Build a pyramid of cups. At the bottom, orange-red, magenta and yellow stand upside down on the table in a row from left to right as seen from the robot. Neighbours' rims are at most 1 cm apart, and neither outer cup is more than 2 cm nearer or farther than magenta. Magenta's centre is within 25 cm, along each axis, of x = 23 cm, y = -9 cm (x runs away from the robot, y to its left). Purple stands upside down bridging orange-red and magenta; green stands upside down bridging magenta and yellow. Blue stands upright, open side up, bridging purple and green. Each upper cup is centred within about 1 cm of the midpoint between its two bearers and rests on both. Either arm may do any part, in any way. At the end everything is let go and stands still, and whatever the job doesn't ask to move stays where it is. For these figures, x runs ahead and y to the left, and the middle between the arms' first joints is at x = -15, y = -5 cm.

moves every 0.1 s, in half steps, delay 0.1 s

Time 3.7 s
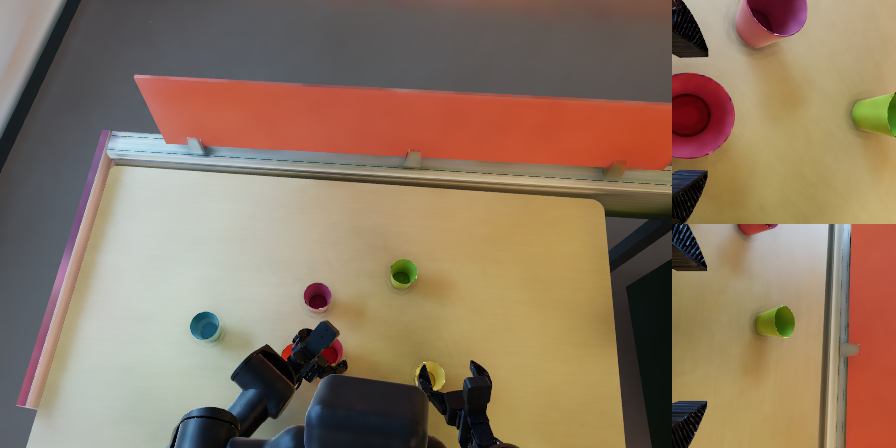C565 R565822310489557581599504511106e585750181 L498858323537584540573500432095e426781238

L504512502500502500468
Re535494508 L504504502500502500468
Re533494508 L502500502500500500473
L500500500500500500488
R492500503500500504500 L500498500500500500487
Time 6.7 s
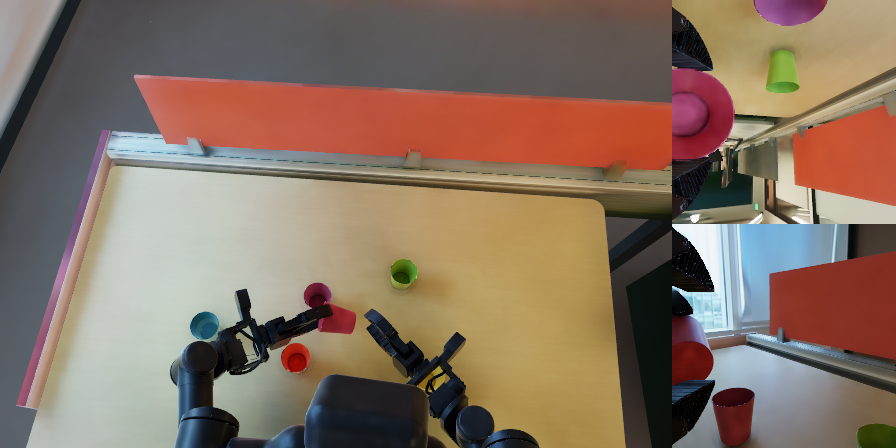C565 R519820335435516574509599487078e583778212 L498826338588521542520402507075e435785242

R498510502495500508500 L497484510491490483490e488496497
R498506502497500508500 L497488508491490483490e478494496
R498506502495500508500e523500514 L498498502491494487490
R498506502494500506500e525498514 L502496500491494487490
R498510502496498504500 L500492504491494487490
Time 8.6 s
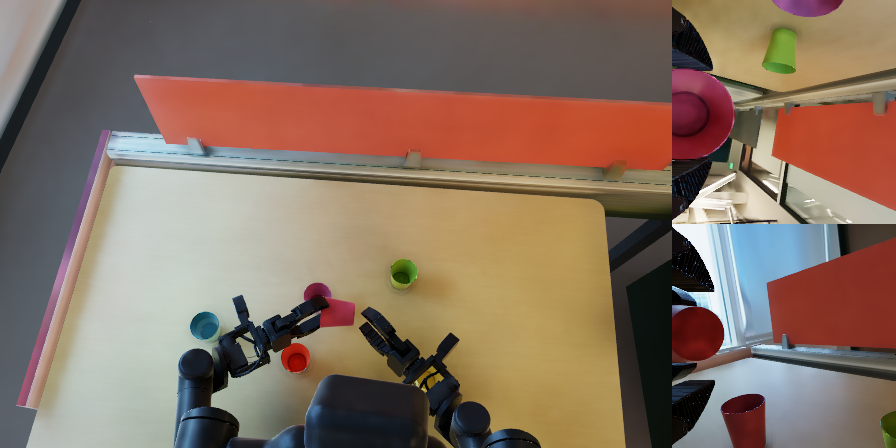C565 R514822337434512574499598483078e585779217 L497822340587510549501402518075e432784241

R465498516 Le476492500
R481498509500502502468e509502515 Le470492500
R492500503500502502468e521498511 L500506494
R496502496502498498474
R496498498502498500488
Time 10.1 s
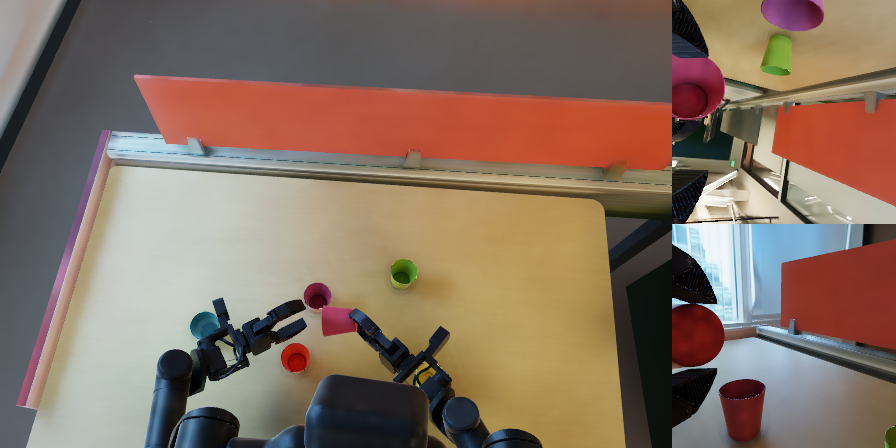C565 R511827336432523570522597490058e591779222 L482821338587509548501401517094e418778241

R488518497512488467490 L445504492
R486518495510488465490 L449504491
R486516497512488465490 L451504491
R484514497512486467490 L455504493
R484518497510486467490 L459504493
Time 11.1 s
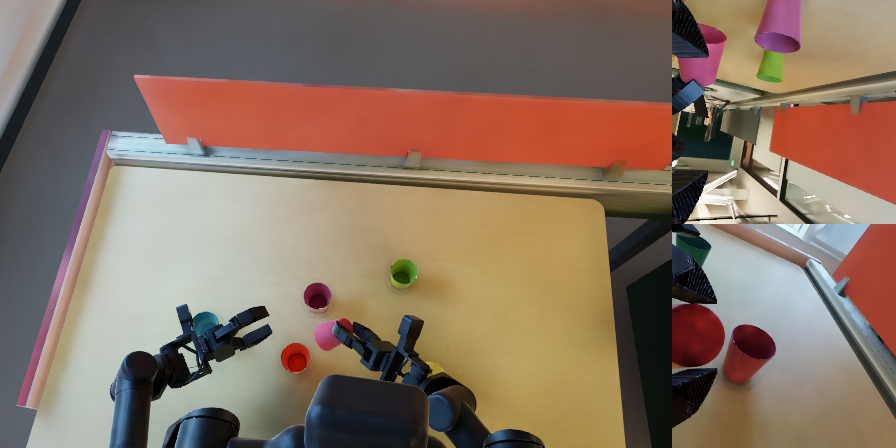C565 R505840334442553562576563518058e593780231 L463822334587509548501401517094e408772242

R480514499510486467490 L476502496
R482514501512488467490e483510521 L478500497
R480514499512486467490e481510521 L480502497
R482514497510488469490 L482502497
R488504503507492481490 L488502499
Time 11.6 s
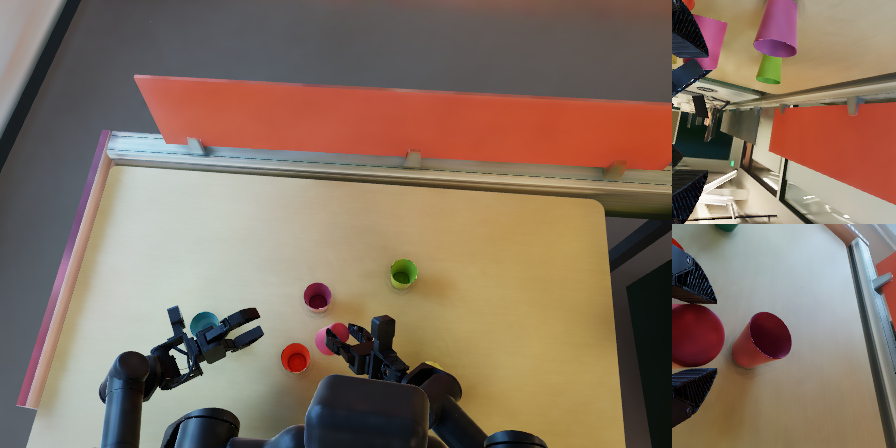C565 R502845333453564561588534532058e591782236 L458822333587509548501401517094e406771242

R488502501507492481490 L490502499
R494506504508492473490 L490500499
R488502501507492481490 L490500501
R490502503508490477490 L494500500
R496508502510488469490 L496502500
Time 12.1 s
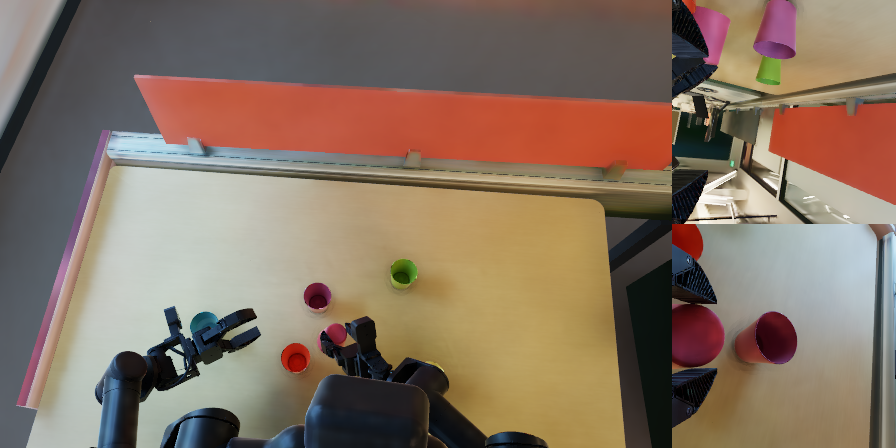C565 R501848333463569562591514540058e588783241 L457822333587509549501402517094e405770243

R490504503508490475490 Le488492503
R492504505505494484490 Le488490503
R496504502502498494490
hold
hold
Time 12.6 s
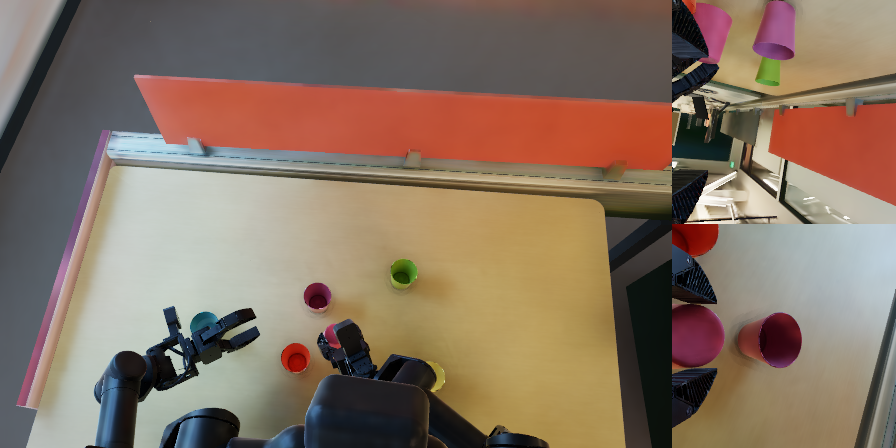C565 R499848333468571563590501545058e586783245 L456822333587510548501402517094e404769243

hold
hold
hold
hold
hold
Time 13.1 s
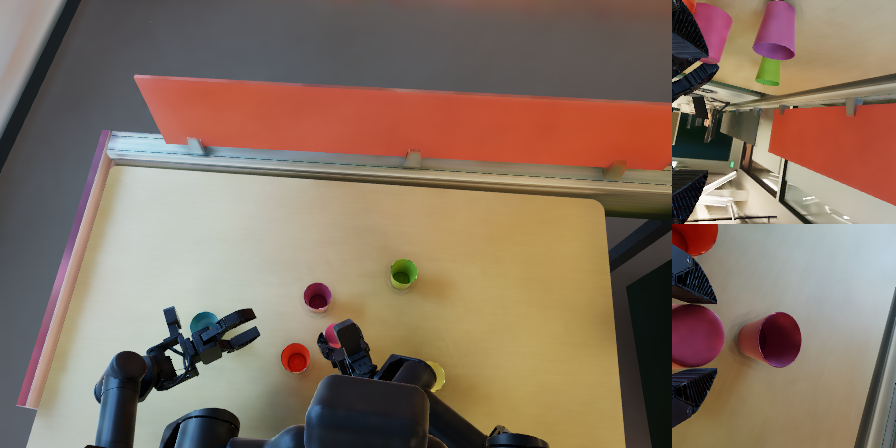C565 R500848333468571563590501545058e585784246 L456822333587510549501402517094e404769243

R495506512
R488512525
R490520523
R493528515
R498528504
R498518500
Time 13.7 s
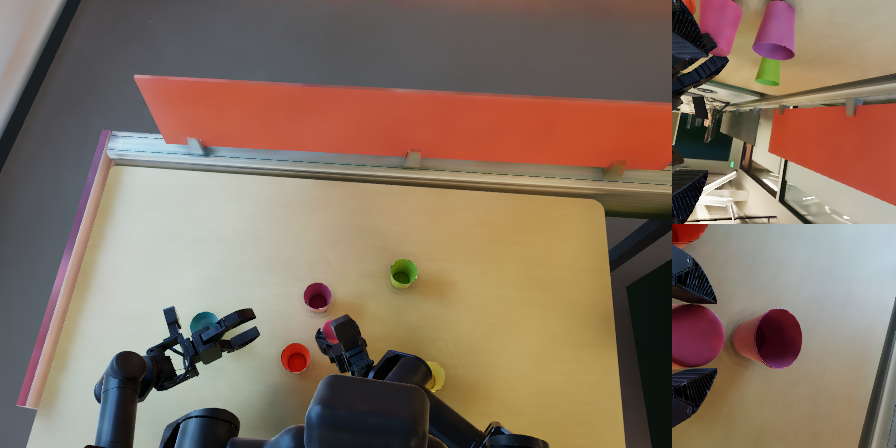C565 R498854337468571563590501544058e583784248 L456822333587510549501402517094e404769243

R498510500
R496506500
R496504500500498500514
R498500500500498500508e507498514
R500500502502500500506e507498512
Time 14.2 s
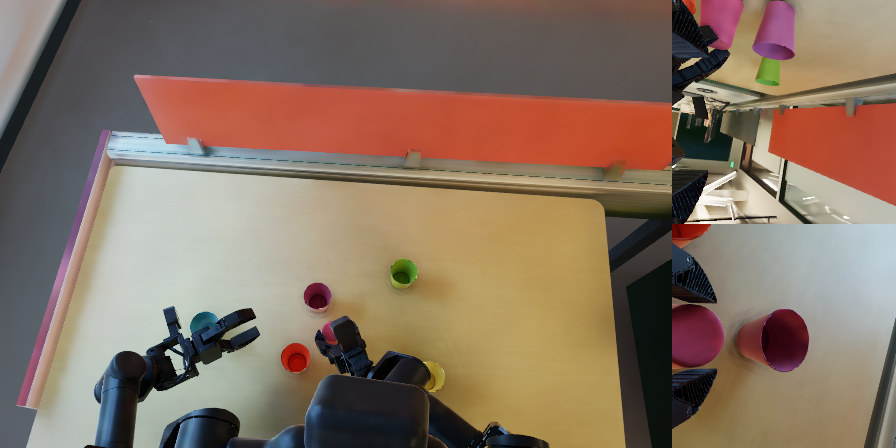C565 R497856337468571563589501545065e582784248 L456822333587510549501402517094e404769243

hold
R502496498
R504488498
R504472494
R505462492
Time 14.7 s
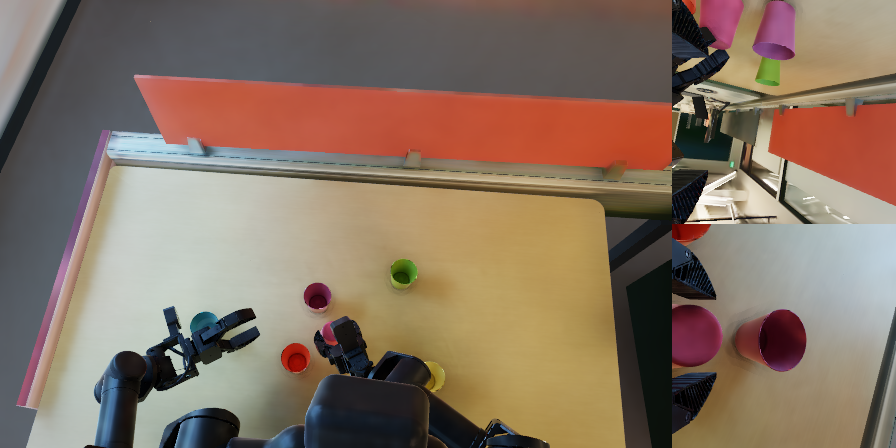C565 R498854336468570563589500545065e584784249 L456822333587510549501402517094e404769243

R495456482502496502500
R486456473502492502500
R473470462502490502509
R463480458504490504509
R463490458504488504517
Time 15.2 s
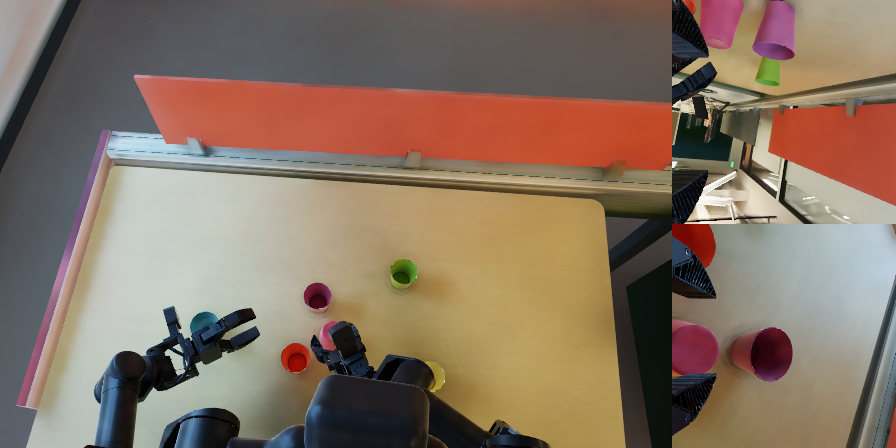C565 R494845330463568563587500550071e587783247 L456822333587510549501402517094e404769243

R465494460504488504513
R467496464504488504519
R467498464502488504514
R470498470504488504509
R472498472504488504500
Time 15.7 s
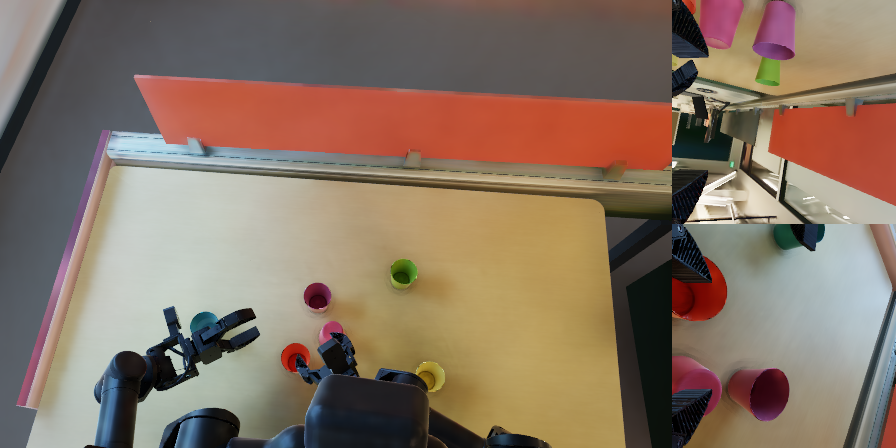C565 R485843322454564562581501559094e588783246 L456822333587510549501402517094e404769243

R476502476504488502500
R479502479504488502500
R481504481504488504500
R483506485504490504500
R491506491502494500500
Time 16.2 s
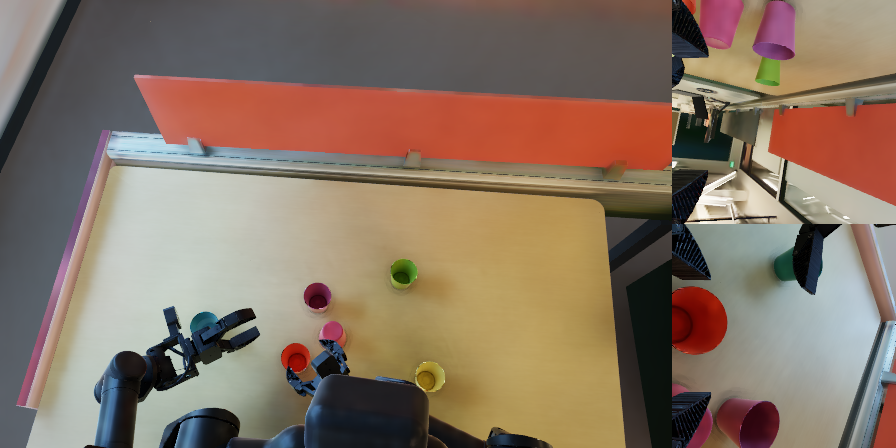C565 R480844317446560559574501567095e589782246 L456822333587510549501402517094e404769243

R491504493502494500500
R490504495504492502500
R494506494502494502500
R496508496502494502500
R492506497502492502500
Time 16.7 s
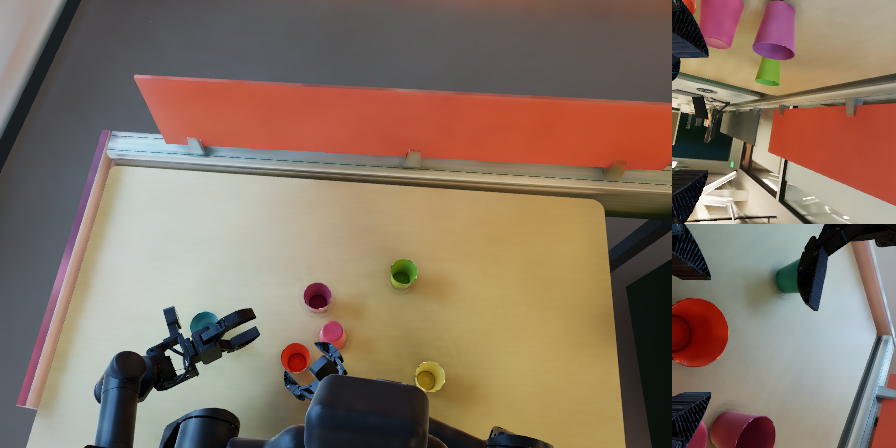C565 R477845315442558557571501571095e589782247 L456822333587510549501402517094e404769243

R496510498
R496508502
R498506500
hold
hold
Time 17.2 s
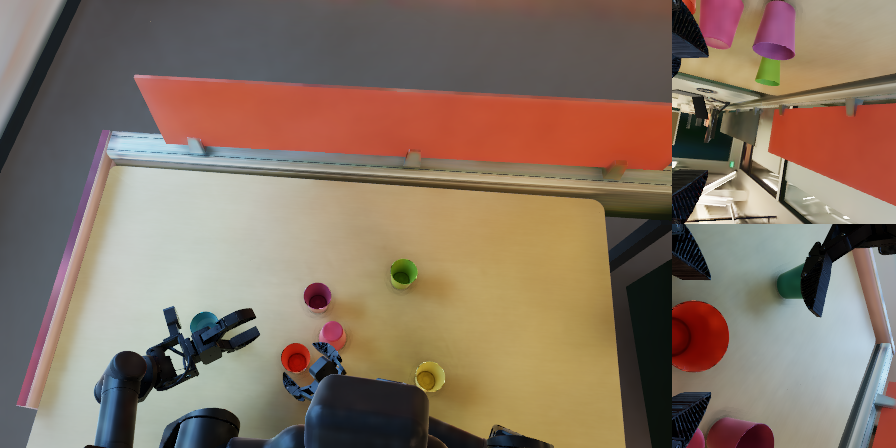C565 R477846315441558556569500572095e588782248 L456822333587510549501402517094e404769243

hold
R492518507
R485538515
R483548517
R485548517
R489536513
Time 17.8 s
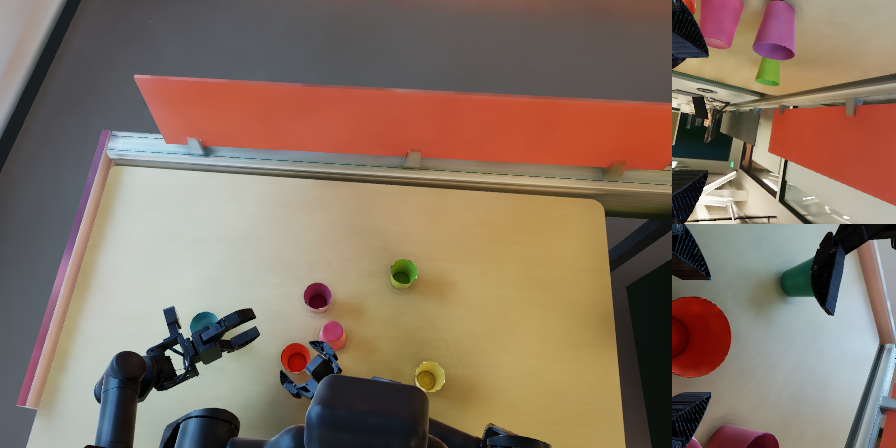C565 R473855318440558556569501573095e584784249 L456822333587510549501402517094e404769243

R493522509
R496510504502500500468
R498504502502500500468
R500502500500500500473
R498500500500500500488
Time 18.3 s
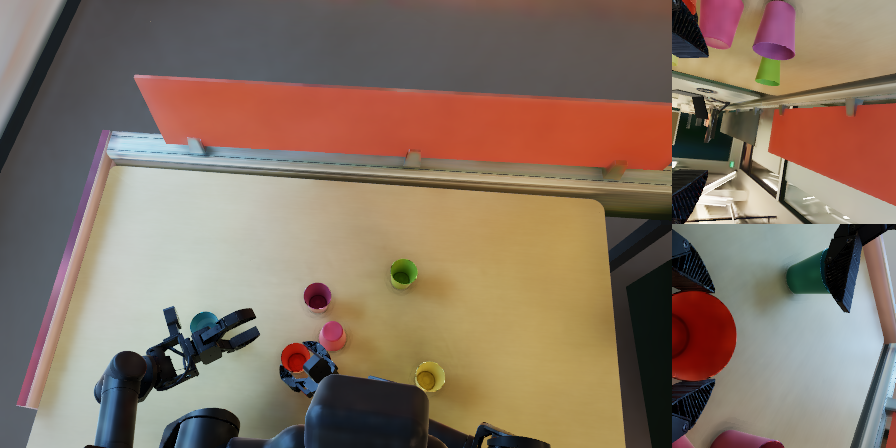C565 R473858319441557557569500572076e581784250 L456822333587510549501402517094e404769243

R500494500500500500488
R500490500500500500488
R502476504498502504490
R504466506497504508490
R511460511493510519490
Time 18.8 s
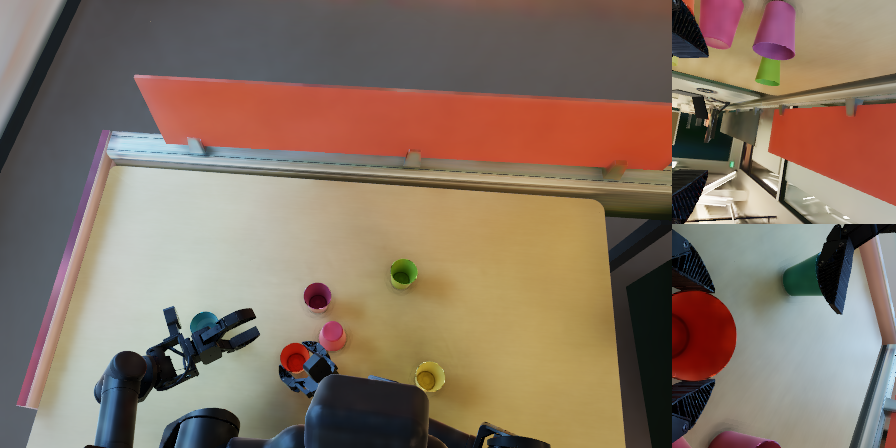C565 R473854319440557556569503572076e583784249 L456822333587510549501402517094e404769243

R515460513488514525490
R521464517484518529490
R521462519484520531490
R525468518484520531490
R525468520484518533490
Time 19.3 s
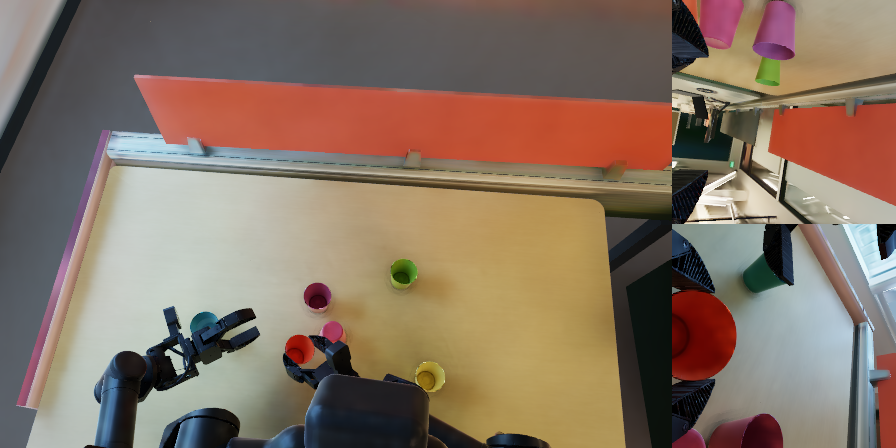C565 R476844323434547558575531559076e587783244 L456822333587510549501402517094e404769243

R528470522484518531490
R530472522484520531490
R528470522484520533490
R530474522484520531490
R532474524484520531490 L512498503
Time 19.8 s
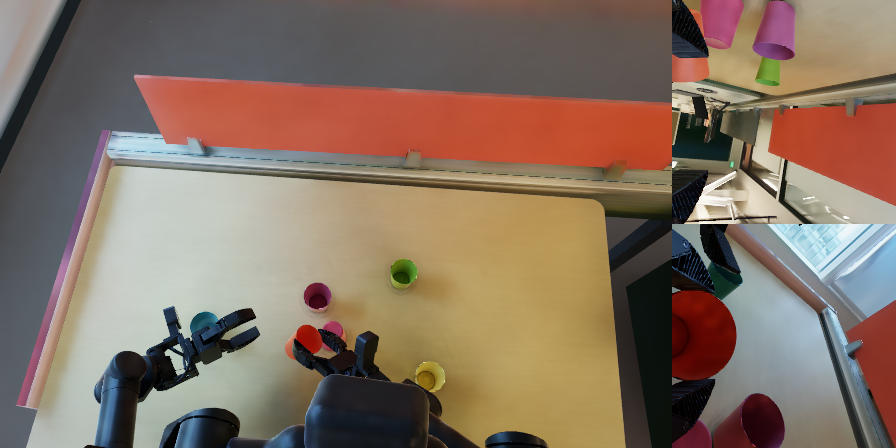C565 R483837328432537563569560540076e589782237 L456822333587510549501402517094e404769242

R530472524484520531490 L524498506
R530472524484520531490 L537496510500496500500
R528470524484518533490 L541496511500494500500
R528474522484518533490 L539494509502492500500
R526476522486520531490e482500471 L535496510502490500500
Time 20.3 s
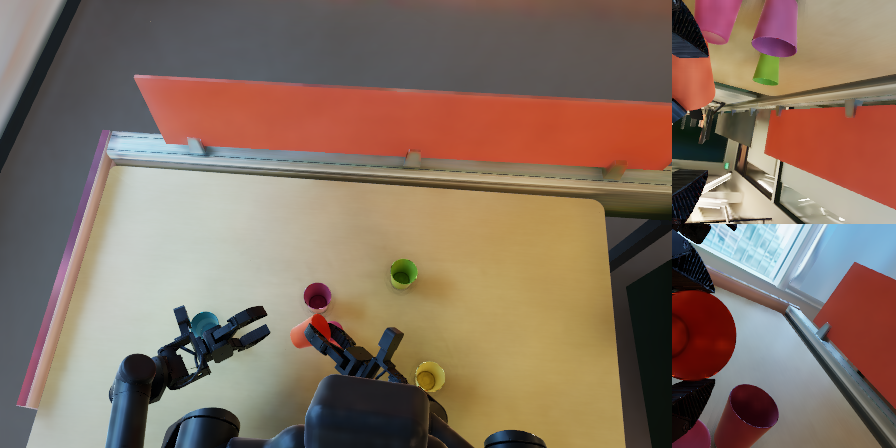C565 R490831334433527570553583519076e587782231 L464822335585511552502402518094e408772239

R521478519484520531490e478502471 L531496508500488500494
R521478519484520533490 L529496508500490502494
R521480519484520533490 L525494508502490502489
R519484515484520531490 L523494508502490500492
R513490507491512519490 L514498503500494500495
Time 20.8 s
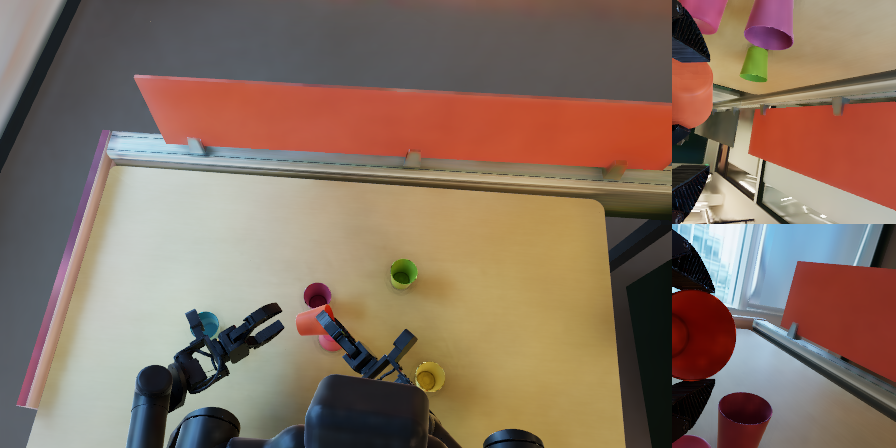C565 R494826338440519577528596498076e583782226 L471821337580512559501402518085e415775233

R511488507491510519490 L512498503500494500492
R513486509488514525490 L510496505500492502493
R509488507491512519490 L512496501500494500495
R506492506491512519490e498500498 L508496503502494500500
R511488509488514525490e498500500 L510500505500494502500
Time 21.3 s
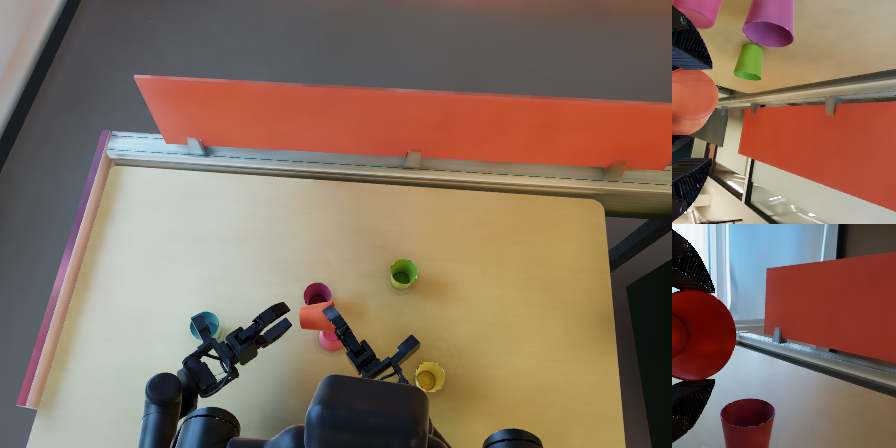C565 R497824340445516582510599488076e580782223 L474821338576512563501402517078e419776229

R502492502493506517490 L508500503
R502490504497504508490 L506496502
R506492506497506508490 L506498504502496500500
R506492506498504506490 L506498502
R504496502e510500505 L504498500
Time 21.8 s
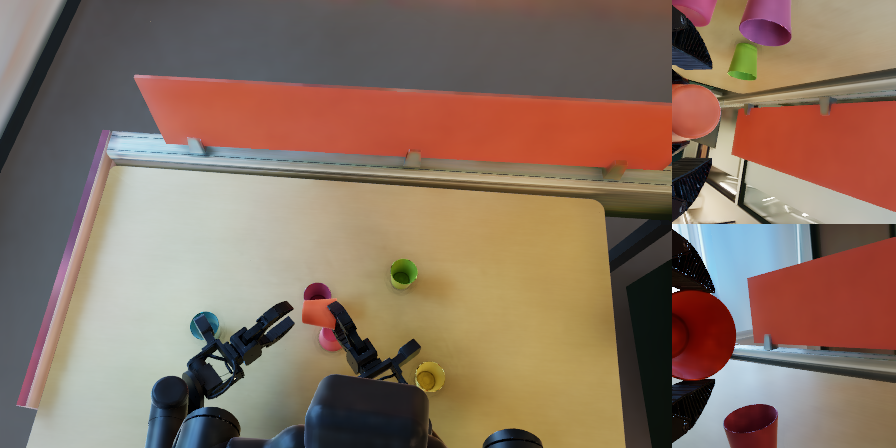C565 R497822341447514584499599483076e579782223 L476821338575513566501402518078e421777227

R502496502e511500507
R498494500
R498494502
hold
hold
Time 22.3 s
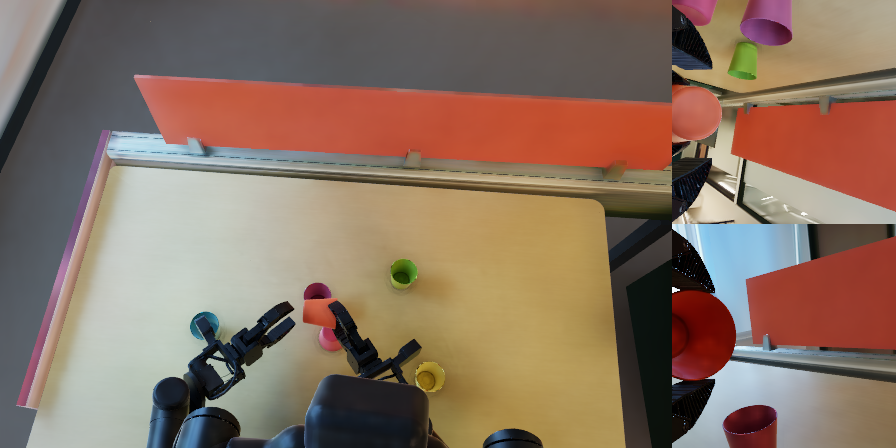C565 R498822341448514584499599483076e580782223 L476821338574512566501402517078e422777227

hold
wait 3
L519500507
L539502511
L547500509
L539500507
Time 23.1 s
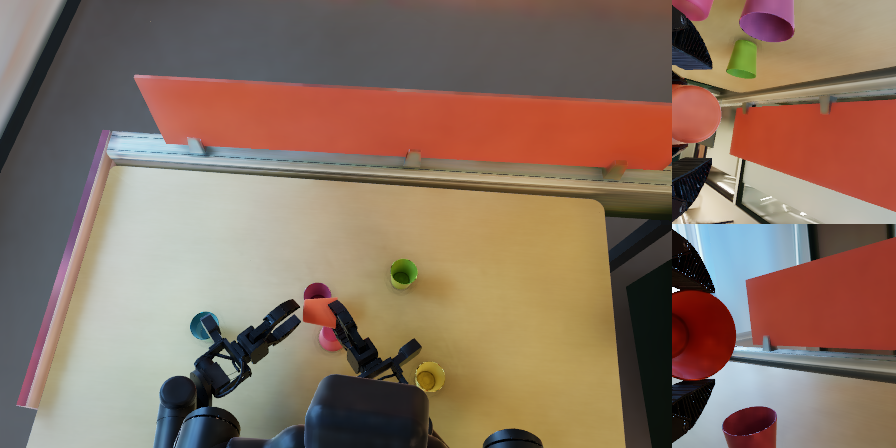C565 R498822341448514584499599483076e581782224 L481821340574512566501402517077e424778227

Re513500511 L520500505500502498467e493500509
Re515500513 L510500501500502498467e484496507
L502504498498502502474
R498502496 L504502498498502500489
R498502496500500500520 L504500498500502500489
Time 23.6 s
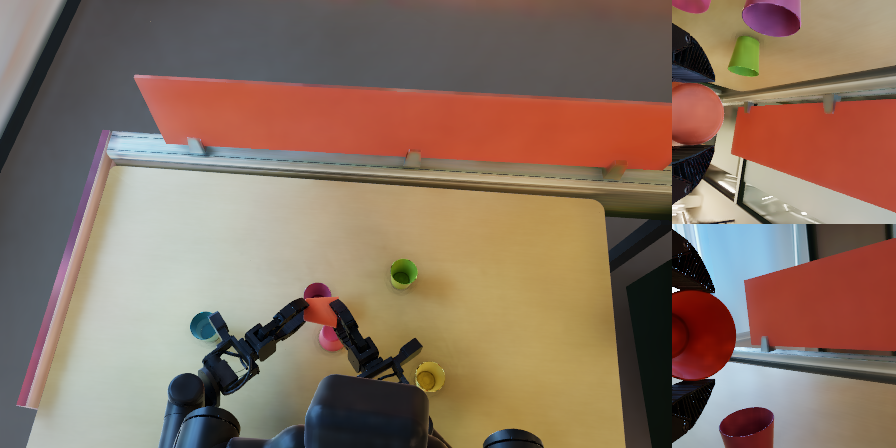C565 R498821341448514584499599483076e582782225 L483821341575512566501402517056e424778228

R498502496500500500520 L504502498500500500489
R511502491498500500517 L500502496
R529502490500502500508 L494500498
R551502481500500498500 L486500499500502504490
R564504472500500494500 L480500497503502510490e476488500
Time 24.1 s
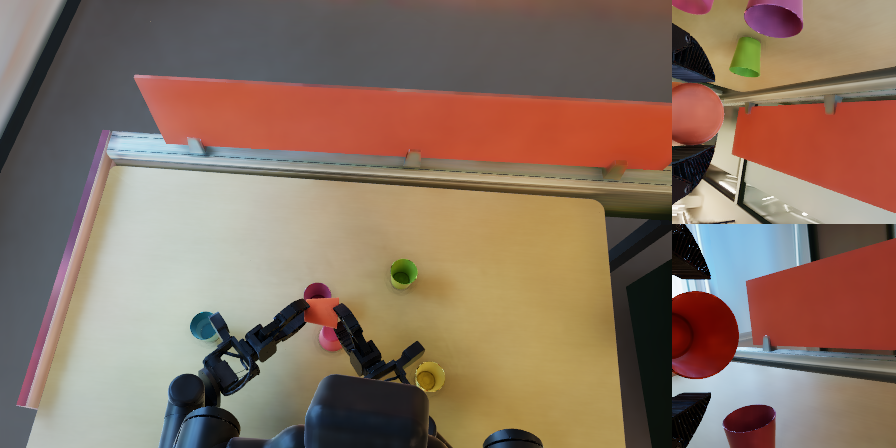C565 R502822338447514584499598483096e586780223 L483822340575513565502402517056e423778228

R562504476502500494500 L480500499503502510490
R558508474501500492500 L484502495503504518490
R564510470499498486500 L482502495506504528490
R558508472499498486500 L478500499508504526490
R558510472501496480500 L476502498508504526490
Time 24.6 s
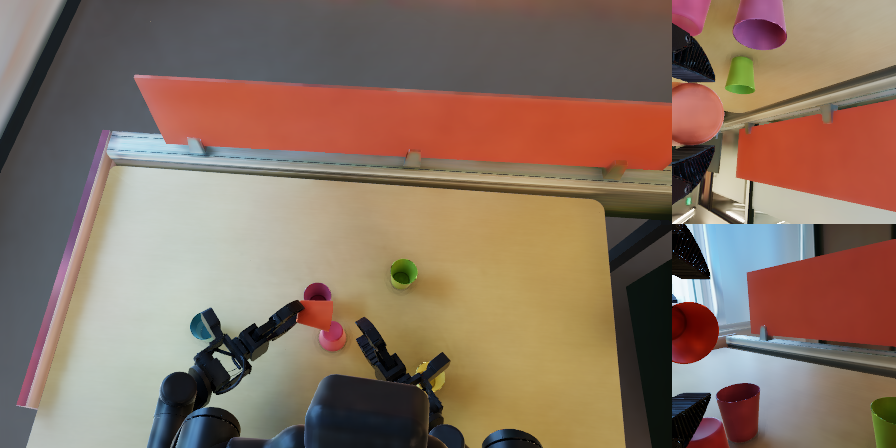C565 R516824330447519582508598483096e599774217 L479822340574523563519403513056e418775226

R562512468502494474500 L474506498508504532490
R553510476503496478500 L480502497506504524490
R550510475501496478500 L480502495506504526490
R558514468500494472500 L474510496508506536490
R545510479501496478500 L482504497508504524490
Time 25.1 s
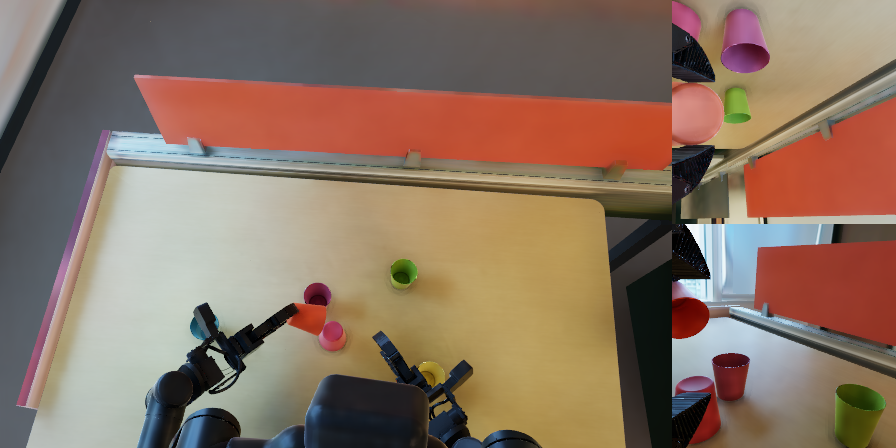C565 R529827322447530579531594485096e610765215 L473824338568538562545411506056e414772224

R541510479503496478500 L484506497508504524490
R550512473502494472500 L480518493508506534490
R560518470500492466500 L483520493509508538490
R556516470502492466500 L491524491509508538490
R552514474502492468500e526464492 L501524490511508537490
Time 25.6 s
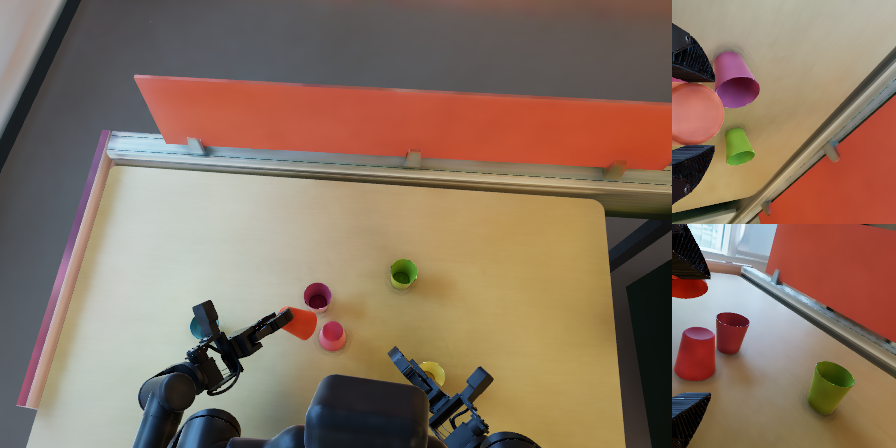C565 R541831315452542577555583489096e619756214 L469829337558552562569427497056e412769223

R548516473502492468500e522466493 L507526489509506538490
R547514479502492466500 L513524489509508538490
R541516479502492466500 L515524491511508537490
R537512483502492468500 L516524493511508537490
R535514484502492468500 L520522493508508536490
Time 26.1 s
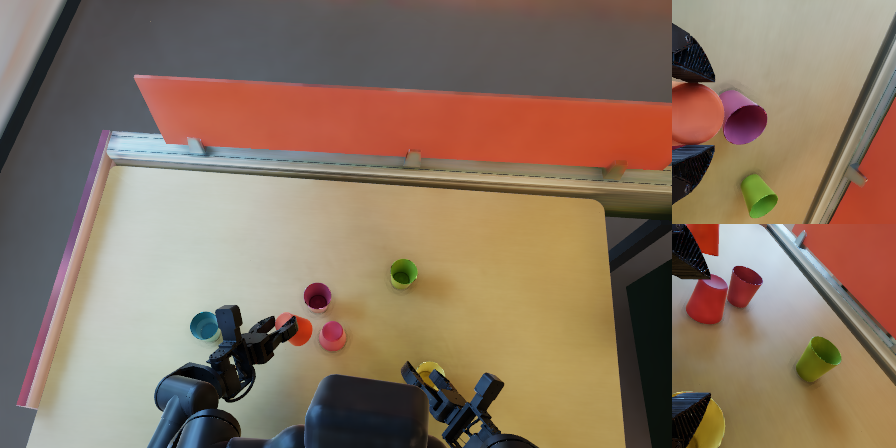C565 R552836308461556573578562494096e624749214 L470837335540565564590457487056e412769222

R531514486502492468500 L520520495508508536490
R527514486502492468500 L520522495509508538490
R523514488502490468500 L520522495509508538490
R521516491500490468500 L522520495508510536490
R518514497502492468500 L522520497508508526490
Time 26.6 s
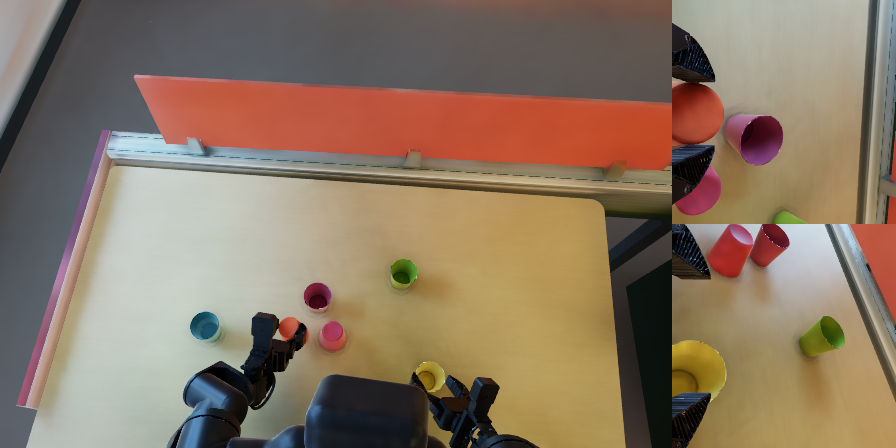C565 R559841304474566571594535502096e627746216 L472842334520571568597492479056e415772225

R512510499502492470500 L520518497505504516490e520514507
R504504502501496484500 L510514497501502508490e516510501
R502502506503496484500 L508512497
R506508506502494476500 L504512502
R502504504501494482500 L506510500
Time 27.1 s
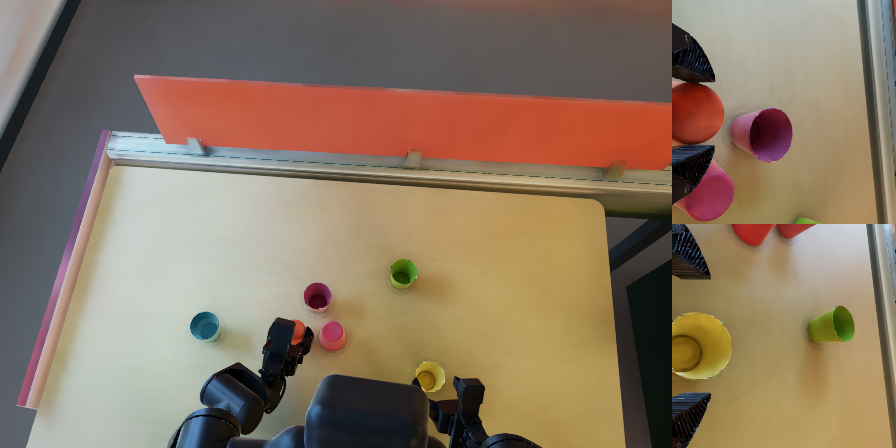C565 R562844303485570570599513508096e626748217 L475846334517571569597500477056e417774227

R501502508503496486500 L506510502
R503506508503496484500e486518495 L506510502
R498508506501496488500 L504510502
R501504510501498492500 L504510502
R501500510 L502506502
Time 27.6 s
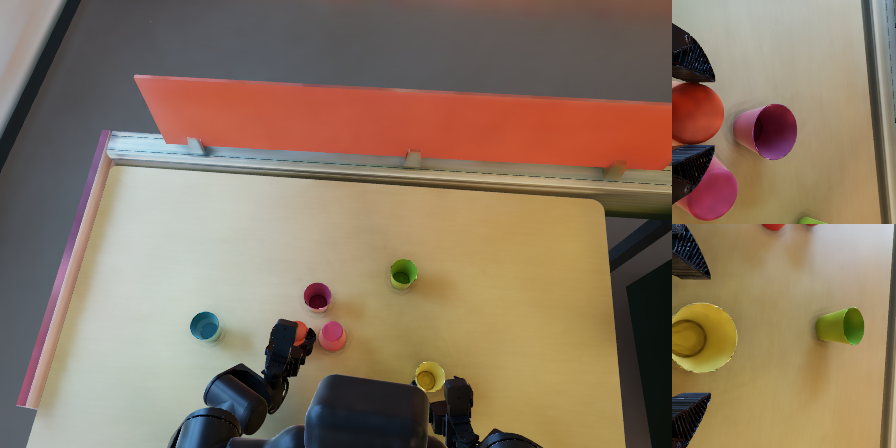C565 R562846304491571570599500512096e624751217 L476849334517571569597500477056e418775227

R500498506
R500498504
R500498504
R500498504
R500498504
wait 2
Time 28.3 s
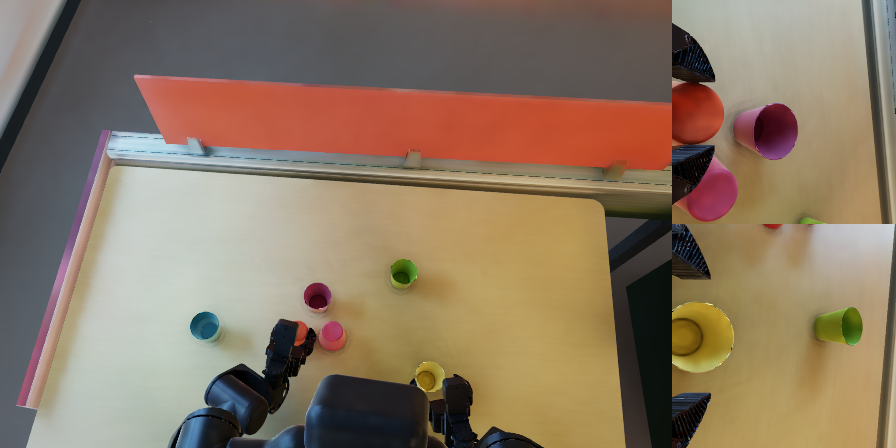C565 R562846304491571570599500512096e623753217 L477849334517571569597500477056e419776228

hold
R501520510 L509504509
R499540518 L519510519
R499550520 L517522517
R499550520 L511532509
R499538514 L504528502
R499524510 L502520500
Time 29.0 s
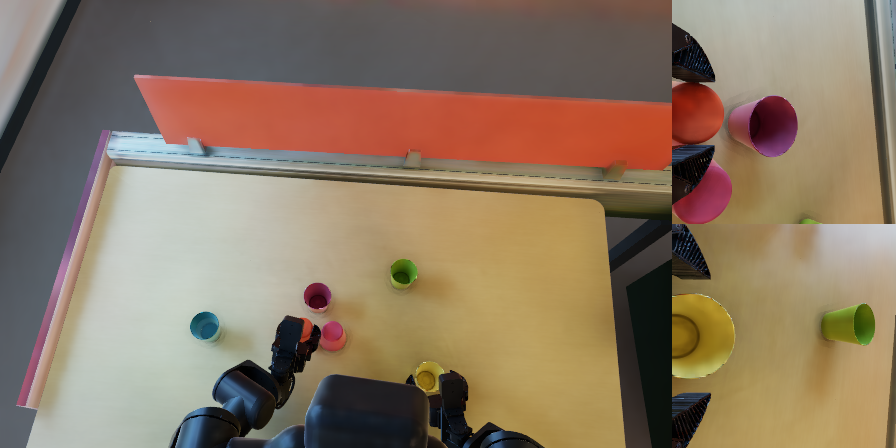C565 R562857309492571570599500512096e618759217 L480854337517571569597500477056e422778230

R498512504500500500467 L498512500
R500506502500500500467 L498508500
R500502500500500500472 L500504500500500500514
R500500500500500500487 L500506498500500500508
R498490500500500500488 L500504498500500500505
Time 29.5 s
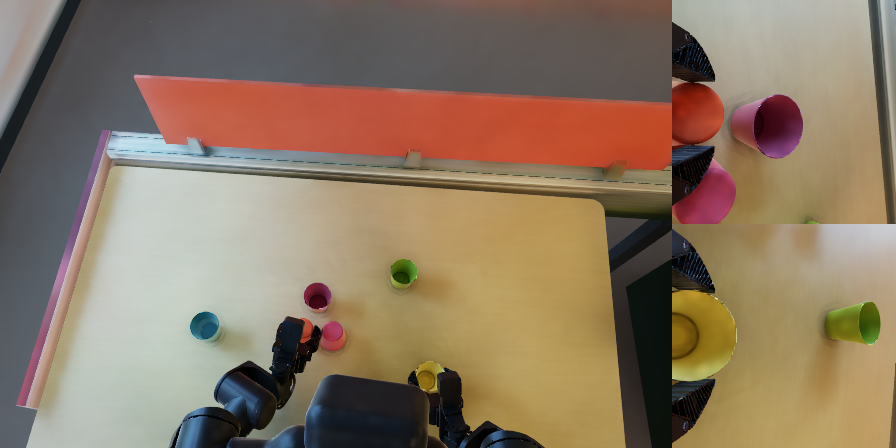C565 R562858309492571570599500512076e617760218 L480856337517571569597500477063e423778231

R498482500500500500488
R491458509499502508490 L500490496
R487440519499502514490 L499482492
R476430538500504526490 L497456488500498494500
R469434542496506534490 L497438484497496490500
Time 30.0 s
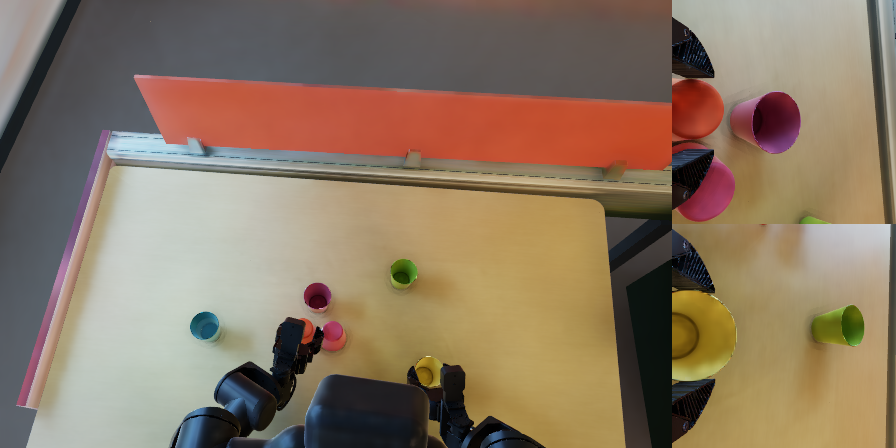C565 R558848312485571569599511509076e620757219 L481852336518571568597497477063e423778229

R475444542498506532490 L515434489495496482500
R480458537500504528490e502498498 L536440494494496476500
R484468531500504526490e498502494 L540446499496494474500
R482468531498506530490 L542454499494494470504
R476466536496508536490 L542460499492494464500
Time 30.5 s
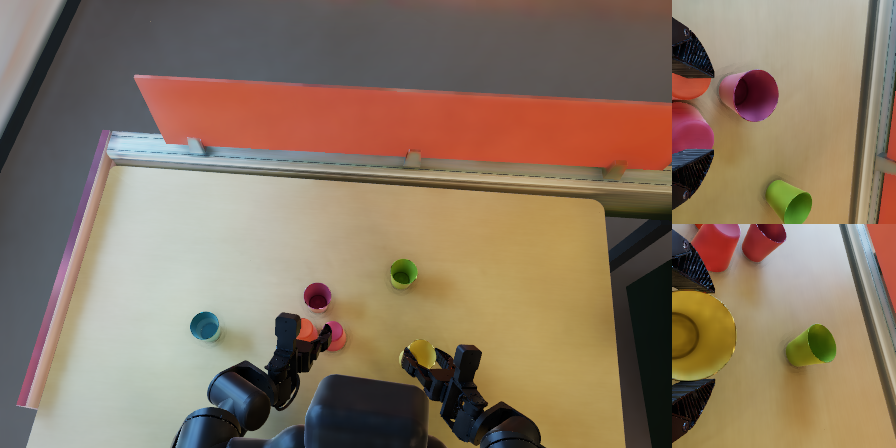C565 R552838320469567568592539504076e622756220 L490837334531569566595475481064e424777225

R479466540497508538490 L540464501491492462508
R483468539499508538490 L538468503489490463506
R484472535499508538490 L536472504489492463509
R484476533497508538490 L532476504491492462507
R488478531496508536490 L530482502492492464505
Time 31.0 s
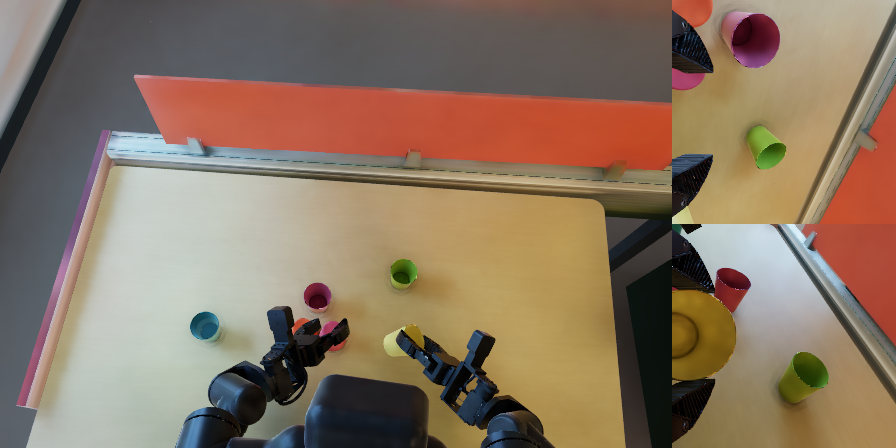C565 R545831328451554568572570496076e620758221 L501828334550559563581442490075e430778222

R488478529497508538490 L530484502489492463500e502500500
R488480525497508538490 L526486502489492463500e494500504
R492482525497508538490 L524490502492492464500
R492484523497508538490 L526490502489492463500
R493484520496508536490 L524492502489492463500e498502504
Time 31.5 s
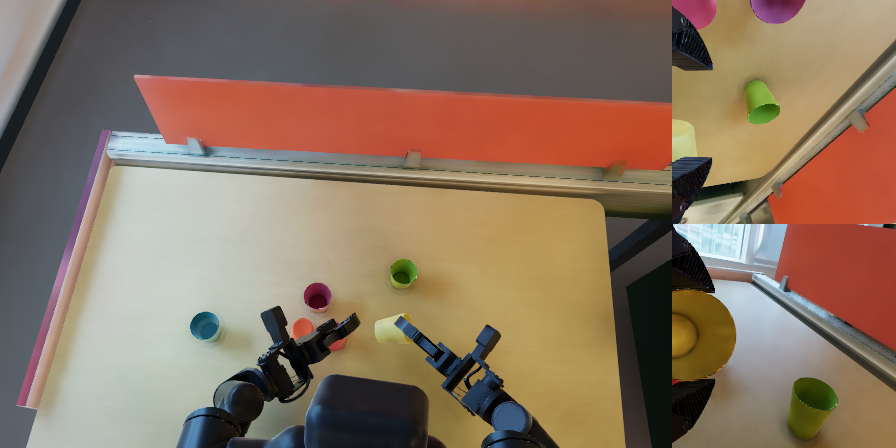C565 R541826334439537570542590490076e617762222 L510823334565544562555417501076e432779222

R495486518495508538490 L518494505490492465500e489500509
R497488516496506536490 L518498499490496467500
R501494512497504520490e482516499 L510502499495498478500
R499496508497504520490e480516499 L506502502495496480500
R499490508498506530490 L510498503492494472500e493502511
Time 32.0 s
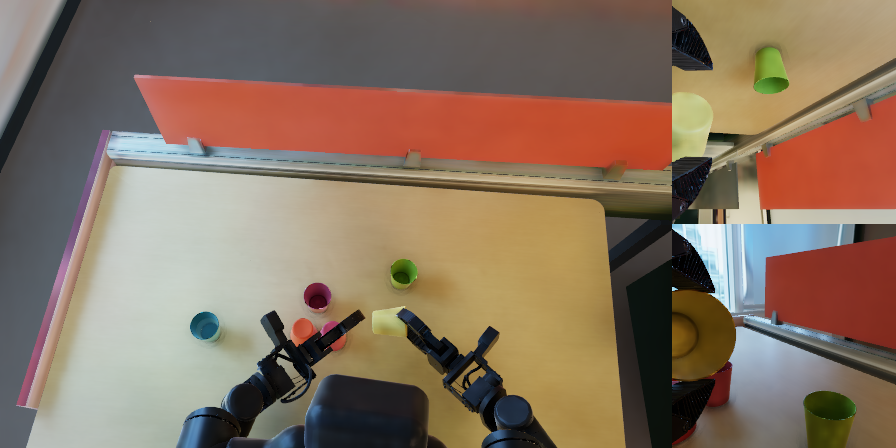C565 R539823337434521572515598485076e612767223 L515822335572529563531405509076e433779223

R501496508498506524490 L508500503492494476500e485500513
R498496506497504516490 L508504499492496476500
R496494506497502514490 L512500501492494466500
R498496504499502508490 L510504501492496472500
L510506499495498482500e491502517
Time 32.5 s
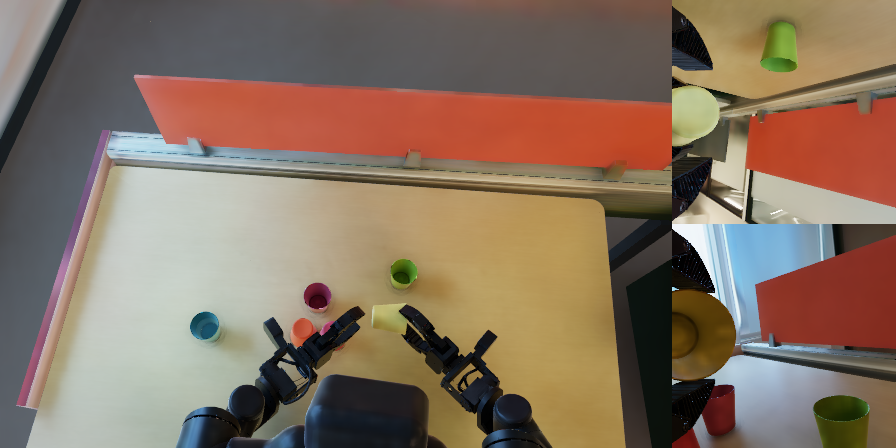C565 R539822338434513574500598482076e610769224 L517821336575515565505402517076e433780225

L504502502497498492500e485500513
L502504498
hold
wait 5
L520502505500502500500
L541504509
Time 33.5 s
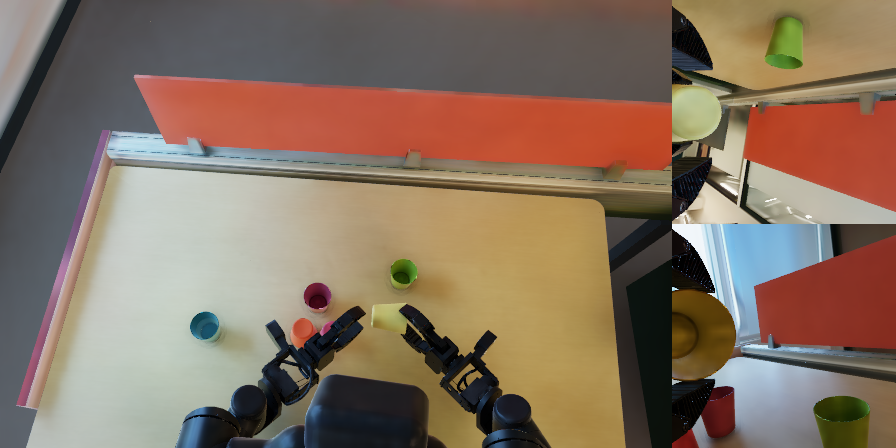C565 R539822338434513574499598482076e609769224 L519821336575513565501402518076e432781228

L545502511500504498500
L539502509e502508530
L520502507500502500468e490504523
L512502499500502502468
L502502500500500500475
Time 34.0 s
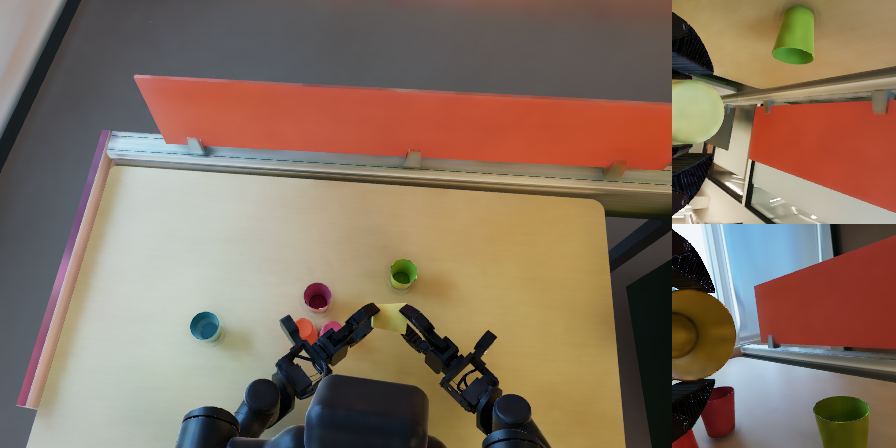C565 R539822338434512574499598483076e609769224 L526822338576512564501402518057e434783232

L500500500500500500488
R500500498500498500520 L500500500500500500488
R500500498500498500520 L500500500500500500488
R510502497500500500516 L498500498e481496509
R518502499500500500507 L494502498e475496512
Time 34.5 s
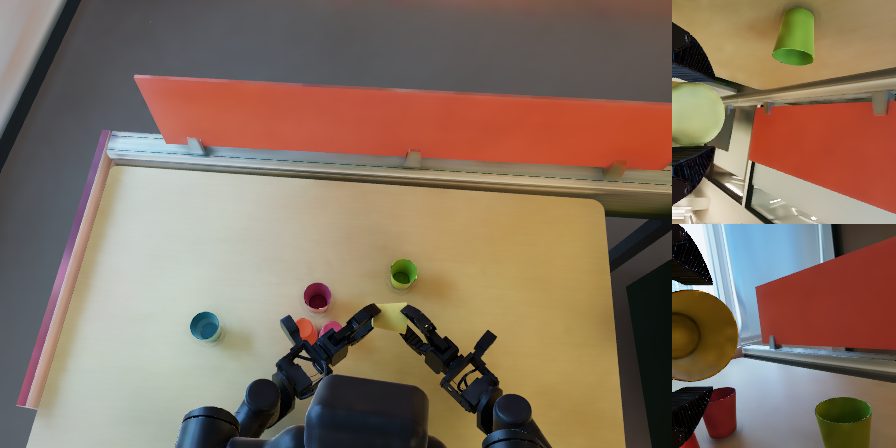C565 R539821338434512574499599483093e610769225 L526822338576513564501402518057e433782232

R533512512501500492500 L487504493502502506490
R544520527501498486500 L481506491503500512490
R537526548502496474500 L479516487504502526490
R526530560506494464500 L481522483506502536490
R512524561507492461500 L487520483507502538490
